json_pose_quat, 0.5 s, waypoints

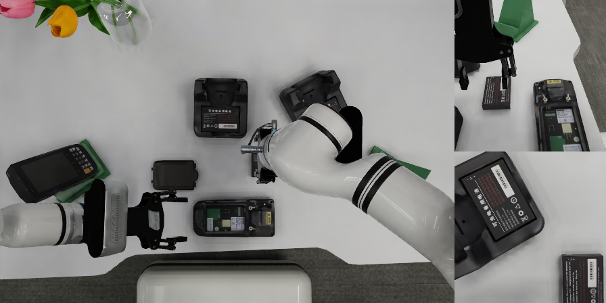R 368 -69 63, 4 10 -99, -100 3 -4, 56. L 264 78 89, -3 -71 -70, -100 4 0, 60. Camera 296 -4 878, 10 -1 -99, -3 -100 0
{"right": {"position": [0.368, -0.069, 0.063], "rotation": [0.050, -0.695, 0.717, 0.022], "gripper": 0.056}, "left": {"position": [0.264, 0.078, 0.089], "rotation": [0.278, 0.641, -0.664, 0.267], "gripper": 0.060}}

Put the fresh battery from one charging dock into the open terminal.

{"right": {"position": [0.428, -0.009, 0.092], "rotation": [0.194, -0.686, 0.701, 0.021]}, "left": {"gripper": 0.061}}
